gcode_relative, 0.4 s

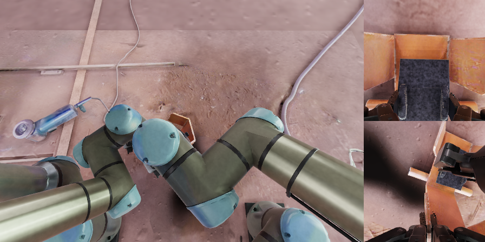R 230 2 178, 23 -13 -96, 81 57 11, 6. L 273 81 55, 6 -24 -97, 97 24 0, 61. Camera 77 0 746, 40 1 -91, 1 -100 -1

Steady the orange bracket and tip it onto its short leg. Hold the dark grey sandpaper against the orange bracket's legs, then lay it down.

T1 G91 G1 X0.0 Y0.0 Z0.0 A0.0 B0.0 C0.0 S0.2
T2 G91 G1 X-0.9 Y-5.4 Z-16.7 A0.0 B0.0 C0.0 S34.8
